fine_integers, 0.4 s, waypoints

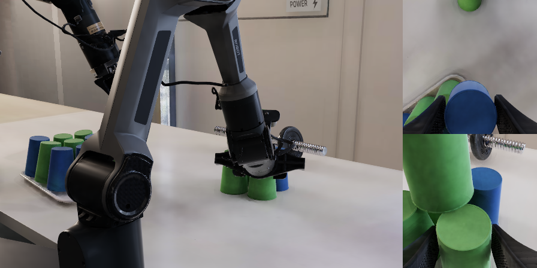R 429 -214 60, 78 45 -43, 50 -87 0, 49. L 260 4 193, 30 -28 -91, -69 -73 0, 45. Camera -298 -728 321, 71 67 -21, 68 -73 0
42901,-21358,6025,-23706,-6277,-14878,4905,26026,383,19322,27226,-10824,5904,4526

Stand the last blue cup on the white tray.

42872,-21353,6003,-23696,-6271,-14886,4472,14548,4334,19443,25910,-13080,5557,4104
